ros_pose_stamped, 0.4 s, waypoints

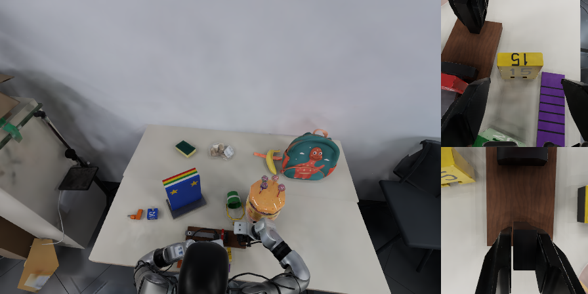R 254 -134 31, 1 42 -91, 100 -1 0, 14. L 174 -50 46, 10 -75 -65, -99 -14 2, 66. Camera -78 -38 1030, 64 3 -77, 8 -100 3
right_pose: {position: {x: 0.2542, y: -0.1340, z: 0.0308}, orientation: {x: -0.694, y: -0.686, z: -0.155, w: 0.152}}
right_gripper: {position: 0.0140}
left_pose: {position: {x: 0.1744, y: -0.0504, z: 0.0458}, orientation: {x: 0.690, y: -0.591, z: 0.311, w: 0.280}}
left_gripper: {position: 0.0660}

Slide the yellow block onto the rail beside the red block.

right_pose: {position: {x: 0.2542, y: -0.1343, z: 0.0309}, orientation: {x: -0.694, y: -0.686, z: -0.155, w: 0.152}}
right_gripper: {position: 0.0000}
left_pose: {position: {x: 0.1829, y: -0.0768, z: 0.0245}, orientation: {x: 0.691, y: -0.590, z: 0.315, w: 0.276}}
left_gripper: {position: 0.0668}
